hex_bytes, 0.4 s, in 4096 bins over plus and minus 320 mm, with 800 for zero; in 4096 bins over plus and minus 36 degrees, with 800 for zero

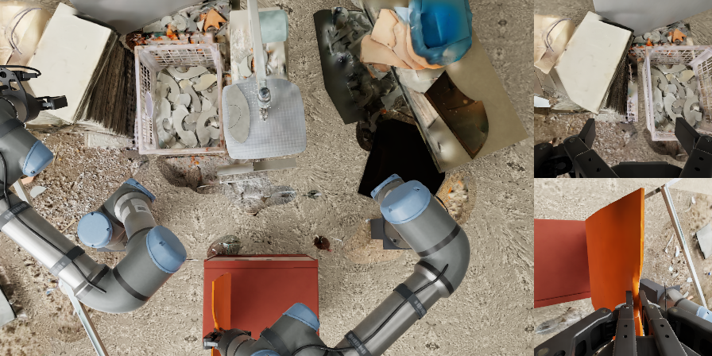R -116 1057 -272, -41 91 0, -91 -41 -1, 9. L -612 1027 377, -1 88 48, 100 -1 4, 88. Camera 1736, 1 99 14, 100 -2 0

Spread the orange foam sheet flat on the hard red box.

7F58627AD800800800FFA800800800800800800000
